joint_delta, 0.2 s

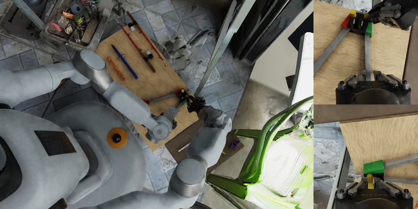R joints -2 76 -89 31 -117 -12 46, 583 -25 198, 8 66 -75, -99 12 0, 12. L joints 18 -86 61 -69 -119 -5 -73, 457 -65 173, 33 9 -94, 28 -96 1, 19. Camera 279 -181 1424, 13 17 -98, 81 -58 0

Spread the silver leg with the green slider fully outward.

R499500502500500500500488 L500498501501499499501501
